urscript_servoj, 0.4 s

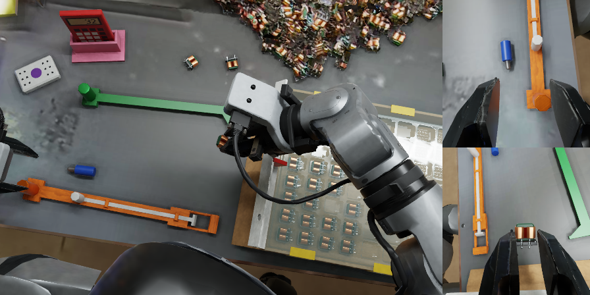R joints -81 -25 63 16 46 42 58, 240 80 112, -34 63 -70, 94 20 -27, 18. L joints 68 74 37 13 -33 -47 -67, 75 313 89, 21 -56 -80, -96 -26 -7, 41. Camera 100 17 724, 20 11 -97, 47 -88 0
servoj([-1.4124, -0.4308, 1.1061, 0.2787, 0.8054, 0.7244, 1.0038]) # right
rq_move(198) # right
servoj([1.1865, 1.2982, 0.6412, 0.2303, -0.5782, -0.8117, -1.1671]) # left
rq_move(124) # left

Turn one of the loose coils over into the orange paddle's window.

servoj([-1.4460, -0.4048, 1.1459, 0.2344, 0.7610, 0.7639, 0.9387]) # right
rq_move(241) # right
servoj([1.2140, 1.2985, 0.6436, 0.2915, -0.4918, -0.7880, -1.1498]) # left
rq_move(121) # left
